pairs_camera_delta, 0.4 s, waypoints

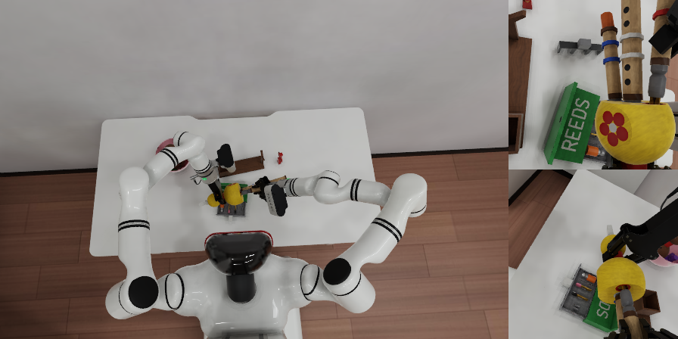R 8 72 1131, -60 7 80, -29 -95 -13, 16. L -120 105 1176, 23 56 79, 20 77 -60, 30. Camera 1300, 0 -30 -95

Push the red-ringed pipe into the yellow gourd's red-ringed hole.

R: position x=-8 y=+3 z=+3 rotation rx=+0.0 ry=+0.1 rz=-0.1 grip=-16 | L: position x=+0 y=+0 z=+0 rotation rx=+0.0 ry=+0.0 rz=-0.1 grip=-30
